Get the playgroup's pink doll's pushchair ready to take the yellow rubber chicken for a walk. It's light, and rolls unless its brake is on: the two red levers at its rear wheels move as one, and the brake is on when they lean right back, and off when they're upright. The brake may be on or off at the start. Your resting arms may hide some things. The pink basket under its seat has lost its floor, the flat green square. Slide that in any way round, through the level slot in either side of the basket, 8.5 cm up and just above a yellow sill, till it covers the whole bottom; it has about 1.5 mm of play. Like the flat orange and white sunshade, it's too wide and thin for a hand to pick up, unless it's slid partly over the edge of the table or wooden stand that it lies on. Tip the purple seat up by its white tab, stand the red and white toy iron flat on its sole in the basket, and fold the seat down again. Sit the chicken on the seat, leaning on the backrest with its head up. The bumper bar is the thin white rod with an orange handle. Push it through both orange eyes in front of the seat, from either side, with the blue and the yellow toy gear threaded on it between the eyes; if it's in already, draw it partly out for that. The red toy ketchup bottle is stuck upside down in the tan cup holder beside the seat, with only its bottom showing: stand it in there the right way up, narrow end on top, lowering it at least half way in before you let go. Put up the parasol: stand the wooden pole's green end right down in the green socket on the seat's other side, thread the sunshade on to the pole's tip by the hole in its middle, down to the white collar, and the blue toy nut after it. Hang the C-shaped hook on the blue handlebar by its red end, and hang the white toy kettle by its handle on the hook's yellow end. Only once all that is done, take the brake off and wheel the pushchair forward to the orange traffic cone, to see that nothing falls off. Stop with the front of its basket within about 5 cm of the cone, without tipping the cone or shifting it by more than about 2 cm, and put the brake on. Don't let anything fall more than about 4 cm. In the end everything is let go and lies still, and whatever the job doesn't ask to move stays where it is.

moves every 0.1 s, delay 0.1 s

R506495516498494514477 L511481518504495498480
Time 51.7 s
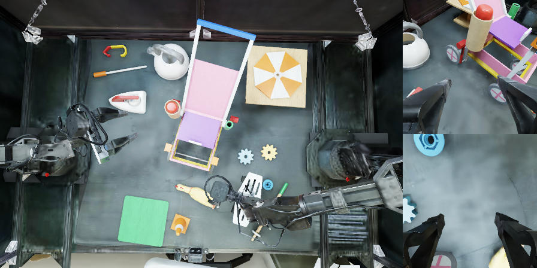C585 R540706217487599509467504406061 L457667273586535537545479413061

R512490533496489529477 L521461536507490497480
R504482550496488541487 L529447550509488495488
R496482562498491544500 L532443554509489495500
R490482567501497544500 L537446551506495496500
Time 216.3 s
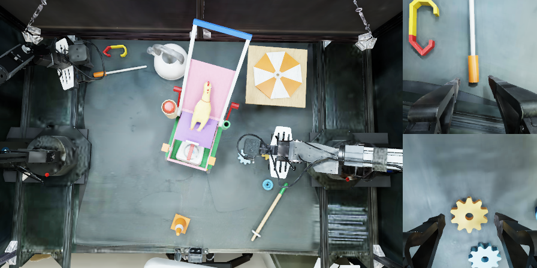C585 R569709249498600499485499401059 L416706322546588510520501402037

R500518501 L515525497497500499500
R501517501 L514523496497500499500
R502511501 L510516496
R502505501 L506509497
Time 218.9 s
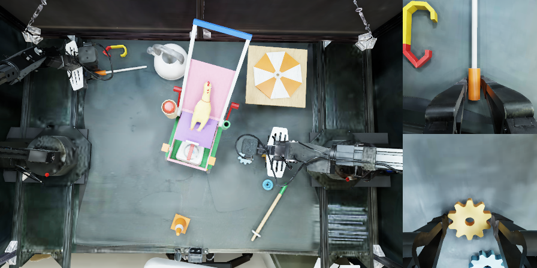C585 R568714249496600499484499401051 L420712323547587510520500402014

R466452494498494520490 L508453473499510498490
R453449492497493528490 L510451457499514498490
R446446491496492533490 L512452447498516499490
R442441492496493536490 L512454441498515500490
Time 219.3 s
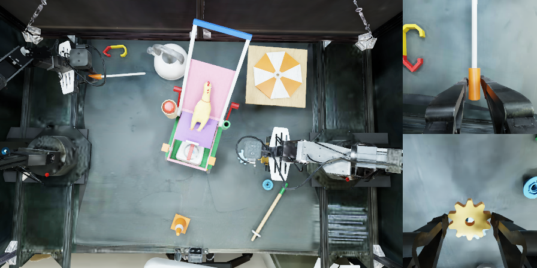C585 R559702247476597495492493401051 L422697313550587504510499400014

R446434496497495535490 L512453442499515501490
R451429500497497534490 L512452443500516501490
R459425503496499532490 L513452442500517500490
R464422506494501530490 L513451443501517499490
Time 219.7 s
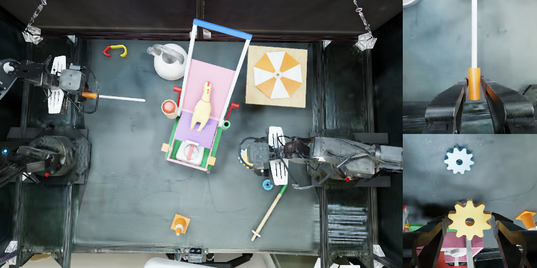C585 R543683245442581487504487401051 L426680293549587495492498400014

R464421503495501530490 L516455447501515498490
R462421500498501531490 L518457451501514498490
R453429499504503533490 L525469463500510498490
R445436499508507535490 L530480473500507498490
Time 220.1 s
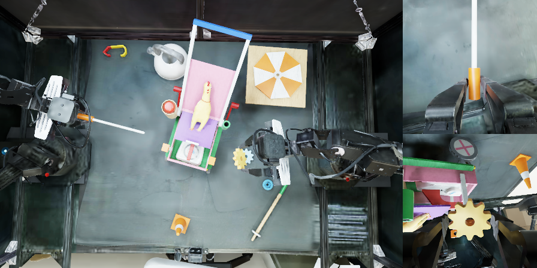C585 R531662246419556485507485401050 L431665274548587488477499403014

R441451500510511534490 L530489485500503498490
R441463503509515532490 L528493491
R443481507507519528490 L519497498
R445491507507519527490 L512497501
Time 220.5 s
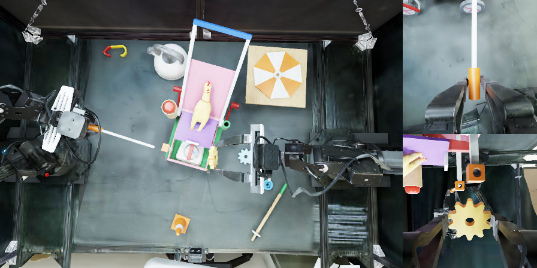C585 R511651247403525504495496400050 L439662268548586486473500404014

R456508506505517522490 L506499502
R465520505504515519490 L504500503
R479525502503509513490 L504501502
R489524499502504508490 L504500502
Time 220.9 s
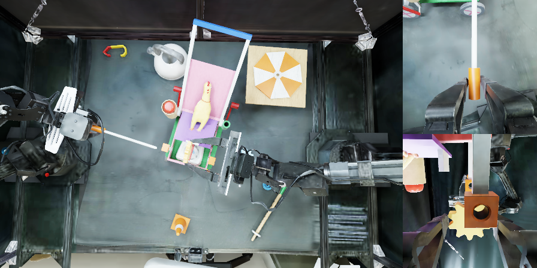C585 R496658250403503525475499403050 L440662267549586487473501404014

R496519498501501504490 L504500502
R499517497 L504501501
R499509496 L504501501
R499500495 L504500501
